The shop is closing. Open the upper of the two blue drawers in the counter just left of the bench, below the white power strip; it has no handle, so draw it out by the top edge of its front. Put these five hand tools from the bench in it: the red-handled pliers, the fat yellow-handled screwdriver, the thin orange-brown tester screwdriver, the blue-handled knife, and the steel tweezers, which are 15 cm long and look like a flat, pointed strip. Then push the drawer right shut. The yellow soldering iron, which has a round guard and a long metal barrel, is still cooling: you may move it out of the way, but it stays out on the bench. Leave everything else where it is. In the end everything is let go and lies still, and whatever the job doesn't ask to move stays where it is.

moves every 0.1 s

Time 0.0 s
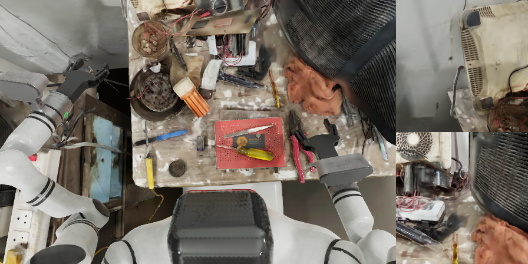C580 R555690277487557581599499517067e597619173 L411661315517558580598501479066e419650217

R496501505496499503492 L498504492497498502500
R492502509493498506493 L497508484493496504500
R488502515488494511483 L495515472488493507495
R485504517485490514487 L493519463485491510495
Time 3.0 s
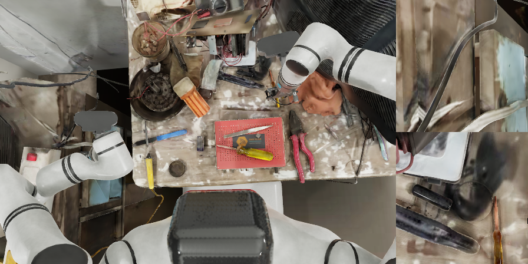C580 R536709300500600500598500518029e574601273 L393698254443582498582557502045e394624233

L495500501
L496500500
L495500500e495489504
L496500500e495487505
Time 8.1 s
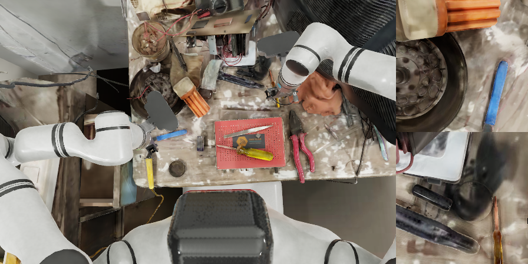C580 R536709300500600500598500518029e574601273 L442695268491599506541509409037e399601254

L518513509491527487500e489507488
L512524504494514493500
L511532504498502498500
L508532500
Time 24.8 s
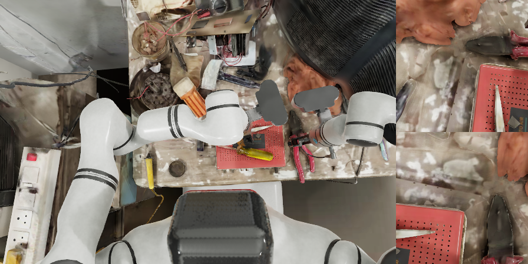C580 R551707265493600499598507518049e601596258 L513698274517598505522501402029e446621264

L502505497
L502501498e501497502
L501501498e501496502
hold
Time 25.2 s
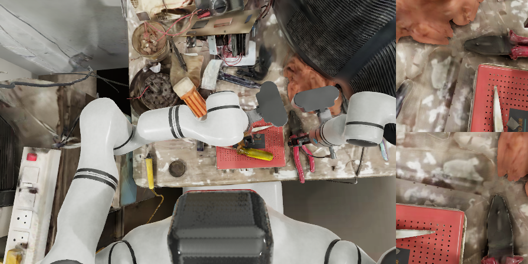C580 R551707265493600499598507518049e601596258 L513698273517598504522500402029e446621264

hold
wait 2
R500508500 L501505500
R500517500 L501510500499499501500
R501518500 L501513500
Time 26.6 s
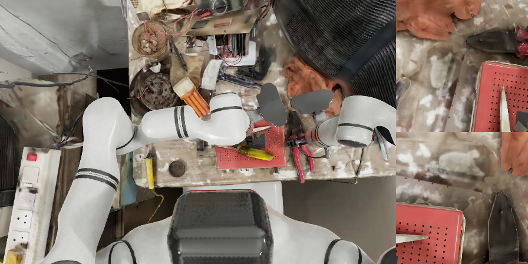C580 R552715265494600498598507519040e601604256 L514704274517599504523500403010e447620264

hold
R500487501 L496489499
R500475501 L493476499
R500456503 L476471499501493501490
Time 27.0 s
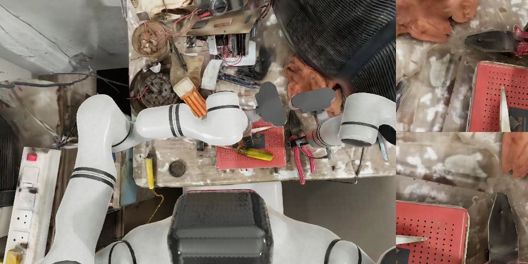C580 R551708265493600497598507519040e602599256 L512698272517598504524500403009e444618265

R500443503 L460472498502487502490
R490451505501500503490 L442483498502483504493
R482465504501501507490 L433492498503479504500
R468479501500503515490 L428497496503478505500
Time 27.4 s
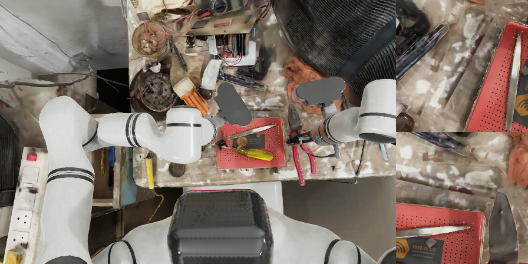C580 R544690265484599498597516518040e604588255 L489691270511599511548504413000e430617265

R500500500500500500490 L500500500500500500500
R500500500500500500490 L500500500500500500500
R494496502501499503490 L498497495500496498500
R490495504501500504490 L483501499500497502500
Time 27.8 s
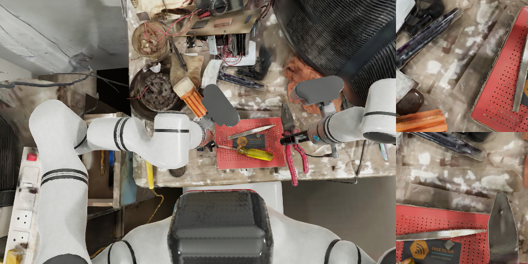C580 R541690265481598498596519518040e605587254 L486691270510599511552505414000e425617263

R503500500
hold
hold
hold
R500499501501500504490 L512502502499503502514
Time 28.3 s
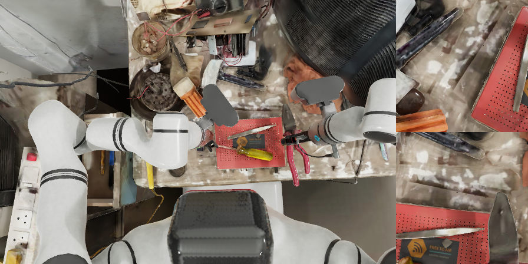C580 R541689265480598498596520519040e606587253 L486691270509599511551505414001e427617264

R500499501501500508490 L524502503498507503507
R502498500500502513490 L545503502496513504513
R503498500499503517490 L557504503494516506507
R505498501499504518490 L558508501494516505514
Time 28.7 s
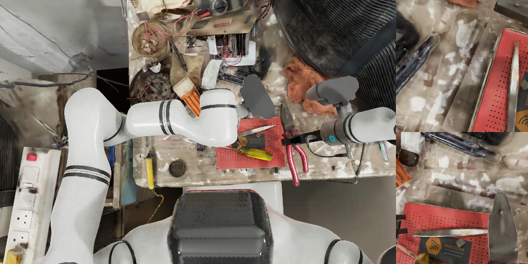C580 R541688265461592498590539522040e613587242 L503693274503600504535503406015e446614267

R504498500499504517490 L550512498495514505509
R503499499498504513490 L531517497497507503506
R501500498498504509490 L519519495
R499499498499502505490 L506513497
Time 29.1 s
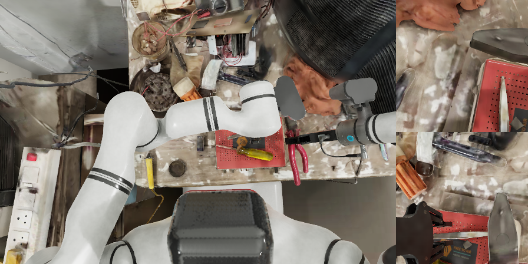C580 R542688265446584499583553519040e617591232 L514699274500600500527500404022e461613265

R499499498 L503505497
L501501498
hold
hold
L500506498
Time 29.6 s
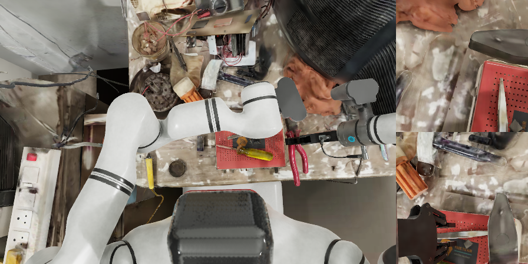C580 R542688265446584499582554518040e617591231 L514700273500600501527500404022e462614264

L500511498500501501500
L500512497
L501511497
L500508498499501500493e501495502
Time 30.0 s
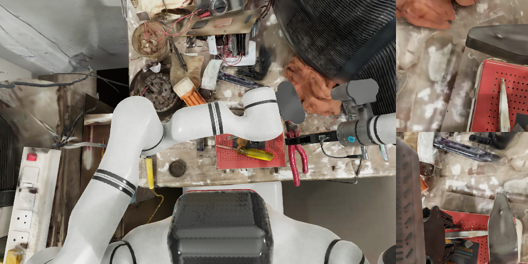C580 R542688265446584499582554518040e617591231 L514704273499600500525500403021e462615263

L500505499499501500493e501492503
hold
L500501502
L499501503
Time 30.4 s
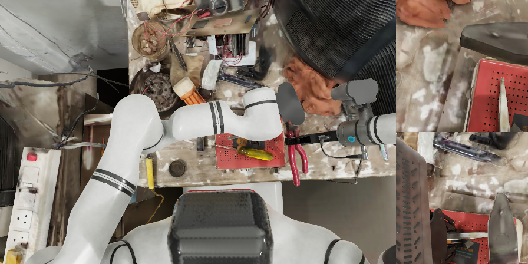C580 R542688265446584499582554518040e617591231 L514705272500600499525499403016e463613264

L499500503
L499500503
L499500502
L499501502
L499501502
L499500502
L499501502500499500484
L499501502500499500484
L499501501500500500491
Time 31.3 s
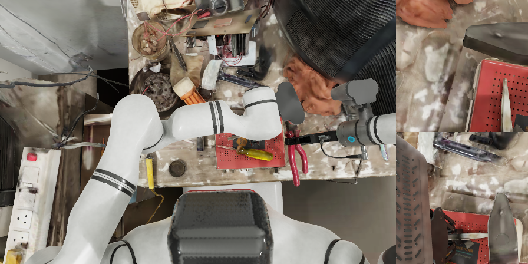C580 R542688265446584499582554518040e617591231 L514705272500600499525500403010e463613264

L499501501500500500491
L500500501500500500491
L500500501
L499491501
L498481500
L491468500
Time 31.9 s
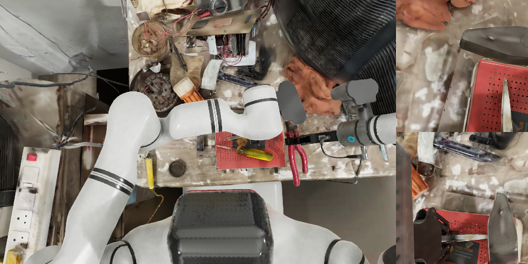C580 R542688265446584499582554518040e617591231 L514700271500600499524499403010e461611265

L482461500
L464472500502490502491
L449486497503481503491
R486499500499500502490 L437494495503479504491
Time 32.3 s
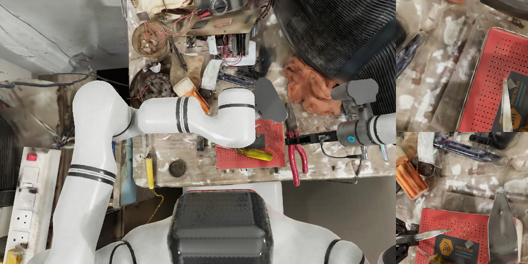C580 R541688265445584499582554517040e617592232 L499690269498600501541502409010e448608269

R473498500499501504490 L433496495503479504491
R452495499499500508490 L431498495503479505491
R439493499499500511490 L431498494503479504491
R430493498499500513490 L432497493503479504491
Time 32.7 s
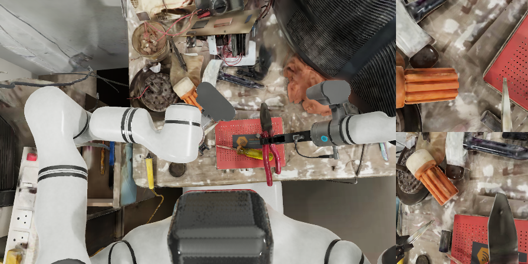C580 R525686265437578498577562514040e615598237 L476689266492600504562508422010e429609268

R429495497499501513490 L430498493503478504491
R429496495499501515490e480548513 L431498492503478504491
R429497494498501518490e477556503 L431497492502478505491e447503469
R431502492496502520490 L431497492502478505491e449501463
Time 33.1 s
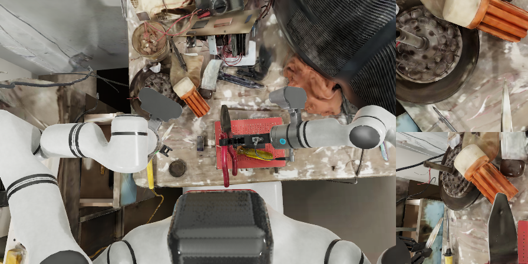C580 R494685264420561498560579511040e605618242 L446688262485599504584515448010e406609256

R432504490496503520490 L431498490503477504491
R432504488495504520490 L430498490503478504491
R431503487495503520490 L430498490503478504491
R431502488494504521490 L429498489503478505491
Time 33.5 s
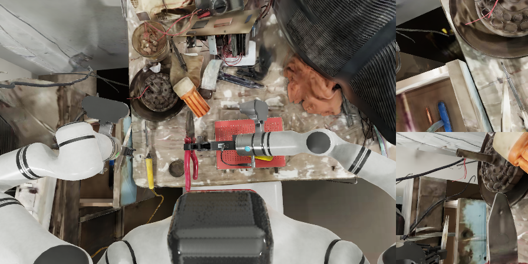C580 R468688261407537500537593506040e588641234 L419687259480598503595521476010e388604237

R430501488494504521490e428548461 L429499488502478505491e471484443
R431503489494502515490 L438506489502480504491e482493451
R431503491495500509490 L448514489501482503491
R447501494498499505490 L469529492500490502491
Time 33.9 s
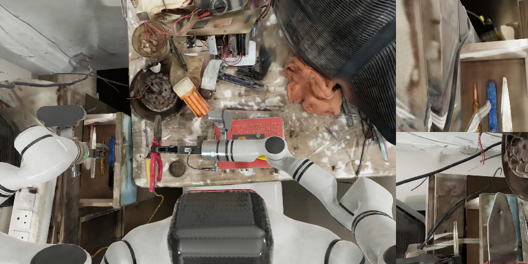C580 R443692259402522502522598500040e564653227 L397691256474597500597526501010e380602220

R463500494 L484541497500497501491
R482500497 L499548498
R494499499 L500548499
R499499498 L501548499
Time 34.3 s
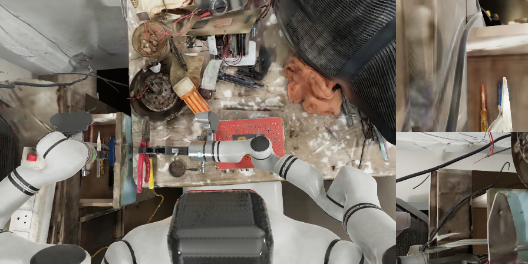C580 R436692258402520502520598499040e559652232 L393710255474596500596526502010e383612217

R500500497 L501547499e514535492
R500499497e504497507 L496539499500500504491e515533496
R499499497e504497508 L492532498500499508491
L494522500500500506491
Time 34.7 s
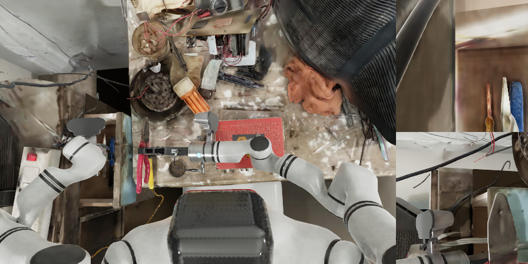C580 R436692258402520502520598499040e559651233 L390724254467594499594533502010e388623216

L497516502500500503491
R501501498 L499509501500500501514
R501501498 L501503501500500500513
R501500498 L501500501500500500511
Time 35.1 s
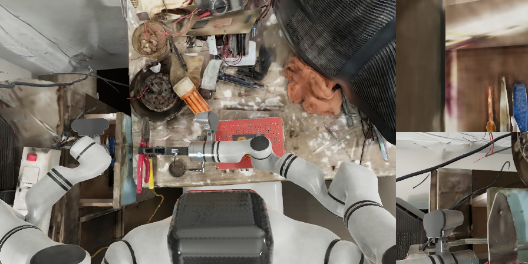C580 R436692258402520502520598499040e559651234 L389727255465594499594535502021e390626217

R500499498e503498505
R500499498e503498505
hold
hold
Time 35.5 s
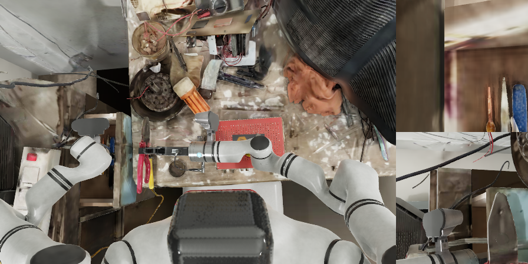C580 R436692258402520502520598499040e560651235 L389727255465594499594535502021e389626217

R500499498
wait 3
L504491500500500498500
L507482500501500497500
L507474501501500495500
L507471498500500492500
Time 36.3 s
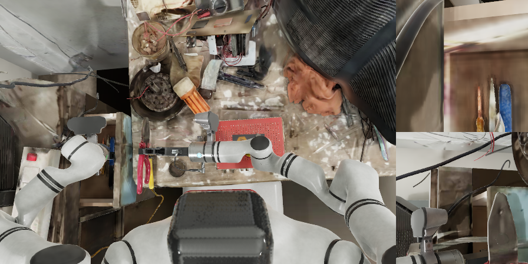C580 R436692258402520501520598499040e560651235 L394720255472596500596528502021e387621216

L503458499500500495500
L498446498
L499438503500500500509
L501435506500500498509e490468504
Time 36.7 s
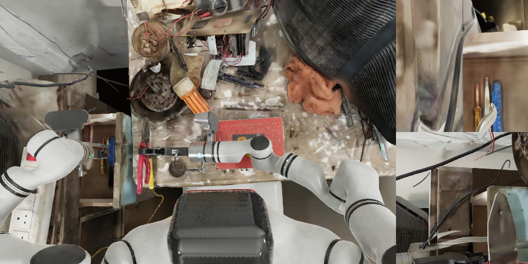C580 R436692258402520501520598499040e560651235 L396698256477597500597523503027e381609216

L510444508500501495511e494475505
L519456505499501493507
L535473508500502487500
L546486510501502482500
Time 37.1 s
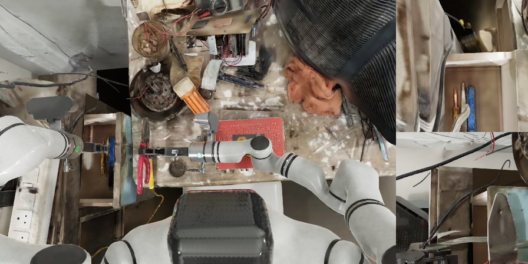C580 R436692258402520501520598499040e560651235 L407683259492600500600508501036e380602218

L554494510500502480500
L557497510500502479500
L553500510500502481500
L546502508500501483500
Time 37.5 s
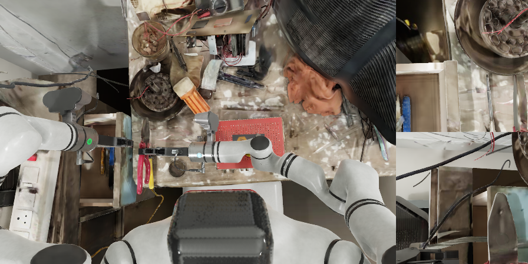C580 R436692258402520501520598499040e560651235 L428682263519598500598481499036e382607220

L532510506500501489500e508524501
L519519503500500495500e509524501
L512525500
L510527500
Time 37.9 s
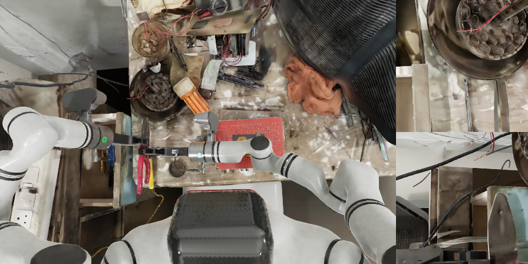C580 R436692258402520501520598499040e560651235 L436690264526597499597474499036e385616221

L508524500
L507521500
L503511500501500500464
L501503500501500500464
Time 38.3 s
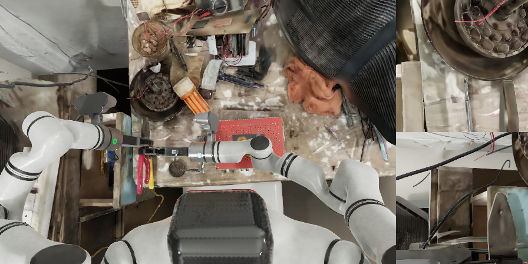C580 R436692258402520501520598500040e560651235 L438696264526597500597474499019e387620220

L500500500500500500477
L501500501500500500486
L501500501500500500486
L501500501500500500486
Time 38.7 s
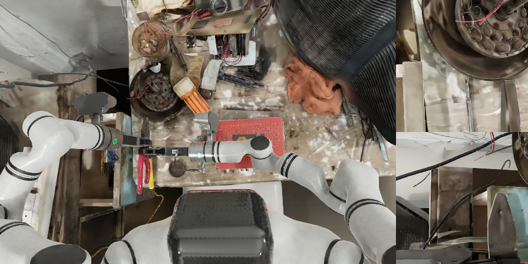C580 R436692258402520501520598499040e560651235 L438696264525597500597475499015e387620220

hold
hold
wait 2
R500500500500500500514
R500500500500500500512
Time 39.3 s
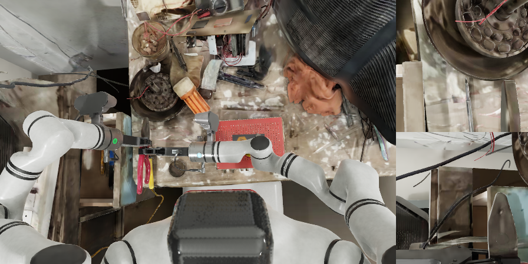C580 R436692257402520501520598499044e560651235 L438696264525597499597475499015e387620220

R500500500500500500511
hold
hold
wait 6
R511497500 L489493500
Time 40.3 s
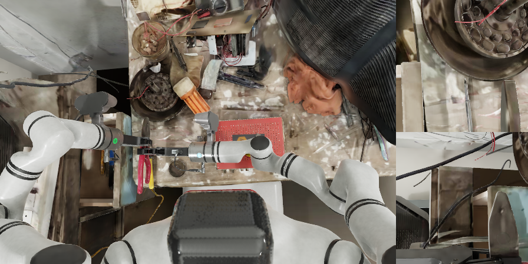C580 R437691257402519501519598499051e562650235 L438696264526597500597474498015e386619220

R522493500 L479486500
R542492502501500498510 L466480497500498509490
R556492504501501496510 L462476493500498518490
R565496507500501492506 L455480495500499521490
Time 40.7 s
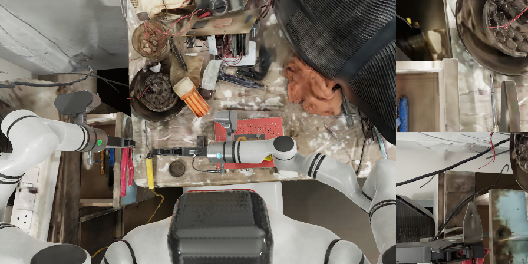C580 R453686257402522501522598499059e578646235 L425688263511599500599489501015e383612221

R568500508500501488500 L449487498500500521490
R569500509501500486500 L442494496500499521490
R569500509501500486500e550457503 L440496497500499521490
R568500510501500487500e544457495 L448507496500498517490e500503495
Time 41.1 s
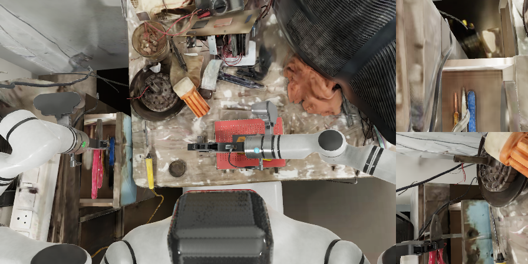C580 R479685260407538501538593498059e599630238 L403686262483598500598517502015e382606222

R568500507502499487500 L460516498500499513490e502512494
R568499506501500486500 L479533496499499507490
R568499506500501485500 L491543498
R567500504500500485500 L499548499
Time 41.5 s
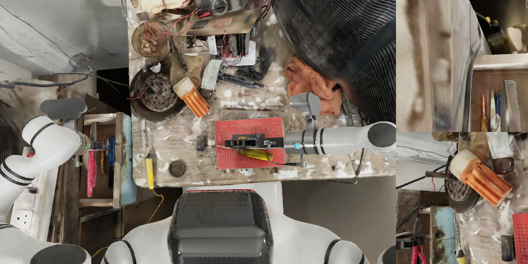C580 R505684262416554501554584499059e612611236 L394699261474596499596526502015e384613220

R567500503500500485500e519458482 L499548499
R566500502499500484500e515462479 L500547499
R567502500500500484500 L500546499
R563501500500500485500 L495533499500500503490e512523495
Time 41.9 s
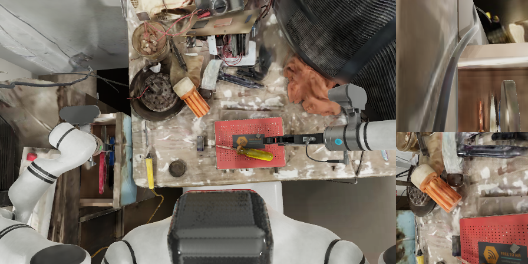C580 R530684264429571501571571499059e617596229 L393717261473596499596527503015e388623218

R559500500499500486500 L491521498500500506490e511519498
R544500502500500490500 L484513498500500511490
R530500501500501493500 L479510498499500514490
R514500499499501497500 L485509501500501510490
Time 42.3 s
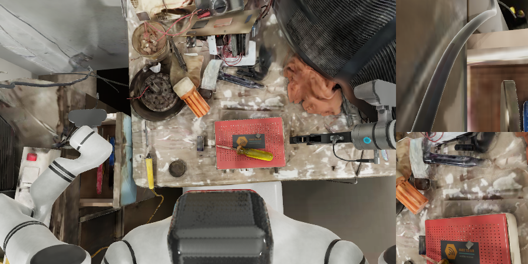C580 R546684264439579501579561499059e618587226 L386723260459591499591541502015e392629219

R505499499 L494509502500501505490
L498507500500500502524
L500504500500500501524
L500502500500500500519
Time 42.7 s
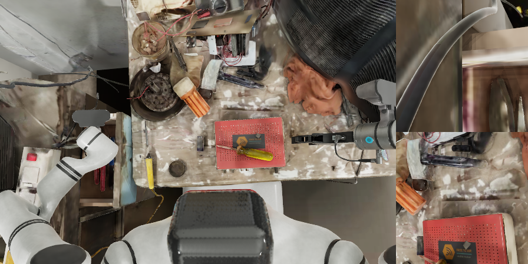C580 R547684264439579501579561498059e618586226 L385725261456590499590544502035e394631220

hold
hold
hold
hold
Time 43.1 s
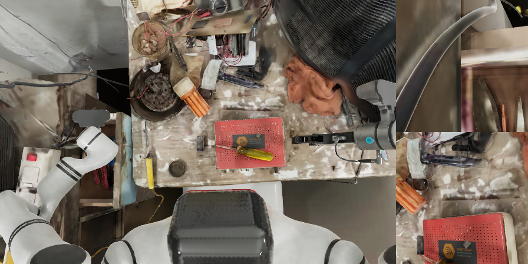C580 R547684264439579501579561498059e618586226 L385725261456590499590544502037e394630220

L502492500
L505484500500500499500
L511483501501500492500
L517487500500499487500
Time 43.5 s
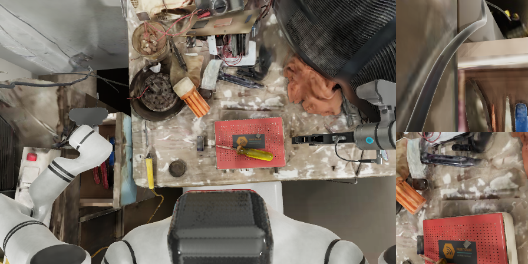C580 R547684264439579501579561498059e618586226 L390720261464593500593536502037e391627219

L513486498500499488500
L512484498500500491500
L505467498500500496500
L503452499
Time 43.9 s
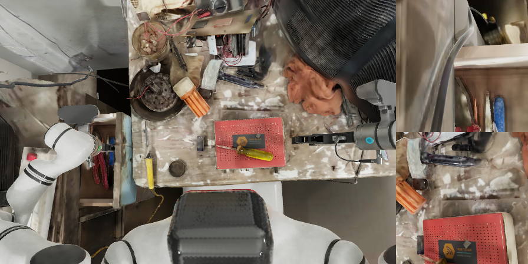C580 R547684264439579501579561498059e618586226 L395710261475597500597525502037e387621218

L504443504500500498510
L510441506500500496510e492478511
L525458505499509497507e500490516
L540478500497518498500
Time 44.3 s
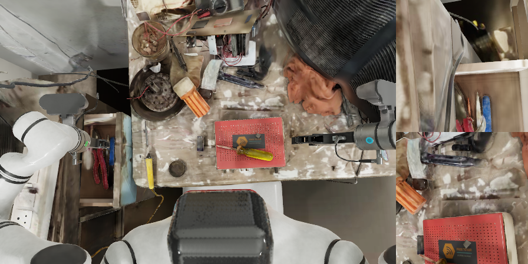C580 R547684264439579501579561498059e618586226 L402690263479598501598521494046e385614223

L555492499497524497500
L560498499498526497500
L565500497497527497500
L565499498497527497500
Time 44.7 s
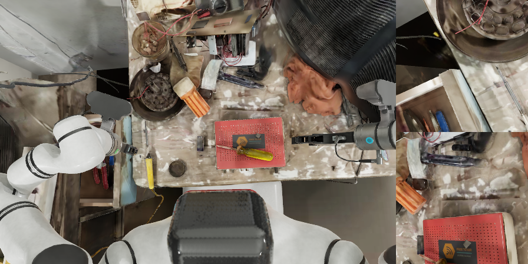C580 R547684264439579501579561498059e618586226 L426689262483599503590517459047e393618238

L566497499498528497500
L565496498498528497500e542497548
L566495497497528497500e546491546
L565494499498527498500
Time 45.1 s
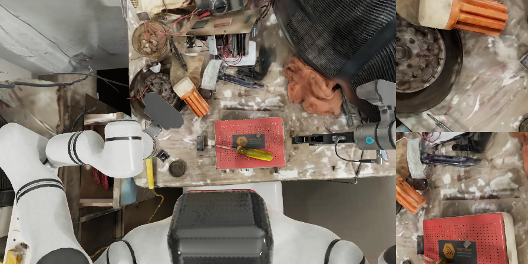C580 R547684264439579501579561498059e618586226 L449688261488599504571512431047e408618254

L566495497498528497500
L566496495497528497500
L565496495497527498500e555488522
L565496495497527498500e555485517
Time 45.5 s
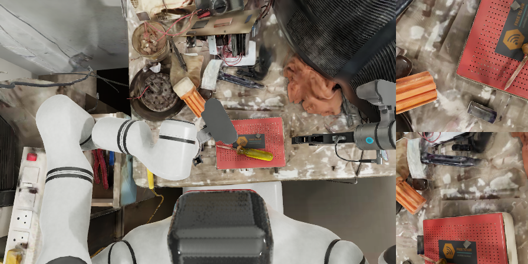C580 R547684264439579501579561498059e618586226 L478686260493600504535506406047e433615266

L565495495498527497500
L564495494498527497500
L564496494497527497500
L563497494497527498500
